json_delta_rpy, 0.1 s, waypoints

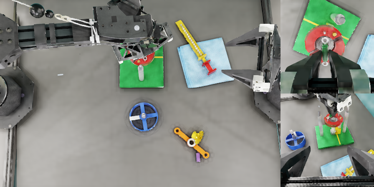R 48 -220 227, 17 92 -36, 98 -19 0, 62. L 110 -3 140, 19 7 -98, 40 -91 2, 10. Camera -152 -14 805, 20 2 -98, -1 -100 -3

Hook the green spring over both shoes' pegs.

{"right": {"rotation": {"roll": -0.5, "pitch": 0.2, "yaw": -0.1}}, "left": {"position": {"x": -0.3, "y": 0.7, "z": -5.3}, "rotation": {"roll": 0.7, "pitch": 0.0, "yaw": 0.0}, "grip": 0.00}}
